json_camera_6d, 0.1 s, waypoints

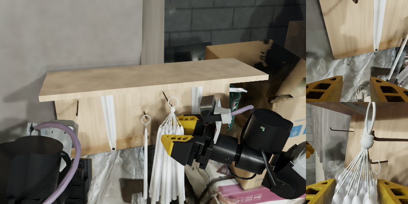R 36 62 621, -95 -28 16, 29 -51 81, 44. L -148 111 550, 6 -20 98, 100 3 -6, 29. Camera 478, 0 -89 -45
{"right": {"position": [0.036, 0.062, 0.621], "rotation": [0.152, -0.814, -0.561, 0.286, -0.508, 0.813], "gripper": 0.044}, "left": {"position": [-0.148, 0.111, 0.550], "rotation": [0.021, -0.979, -0.205, 0.998, 0.034, -0.058], "gripper": 0.029}}

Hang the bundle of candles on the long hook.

{"right": {"position": [0.032, 0.071, 0.640], "rotation": [0.125, -0.822, -0.556, 0.303, -0.502, 0.810], "gripper": 0.000}, "left": {"position": [-0.148, 0.111, 0.550], "rotation": [0.021, -0.979, -0.205, 0.998, 0.034, -0.059], "gripper": 0.030}}
